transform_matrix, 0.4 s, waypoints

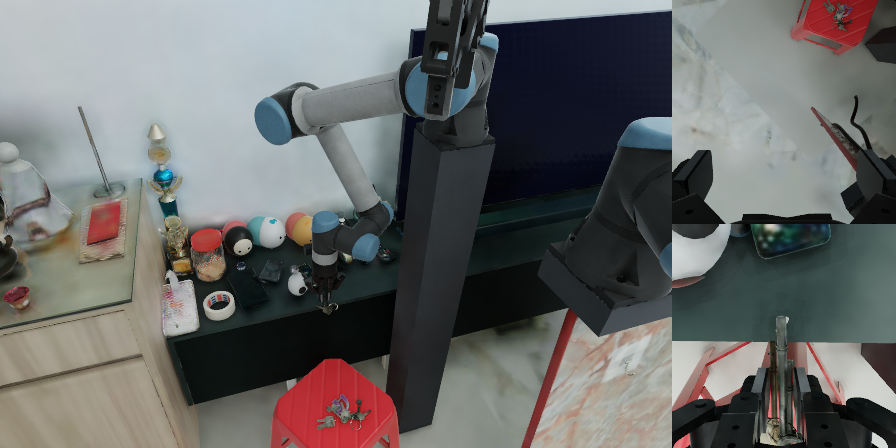R 301 -361 192, 3 1 -100, -100 -1 -3, 14. L 334 249 1057, 1 1 -100, -66 -75 -1, 85. Camera 562 623 1212, -24 -77 -59, -96 29 0
right matrix: 0.013 -1.000 0.027 0.301 -1.000 -0.012 0.008 -0.361 -0.008 -0.028 -1.000 0.192; gripper: 0.014
left matrix: 0.748 -0.664 0.006 0.334 -0.664 -0.748 0.010 0.249 -0.002 -0.011 -1.000 1.057; gripper: 0.085

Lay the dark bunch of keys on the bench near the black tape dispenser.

right matrix: -0.494 -0.869 0.004 0.206 -0.869 0.494 -0.003 -0.437 0.001 -0.005 -1.000 0.198; gripper: 0.000
